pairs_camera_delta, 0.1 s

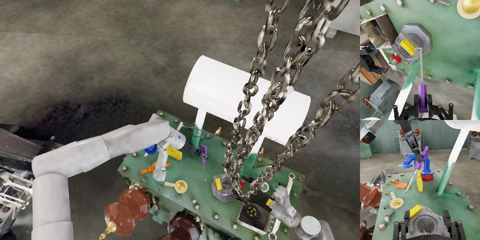R 229 248 970, -78 -45 44, 62 -67 41, 59. L 84 135 979, 63 43 64, -59 -27 76, 14. Camera 1107, 0 -52 -86

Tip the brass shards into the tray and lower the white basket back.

R: position x=+0 y=+0 z=+0 rotation rx=+0.0 ry=+0.0 rz=-0.1 grip=+2 | L: position x=-2 y=+4 z=+0 rotation rx=+17.1 ry=+12.4 rz=+18.3 grip=-14
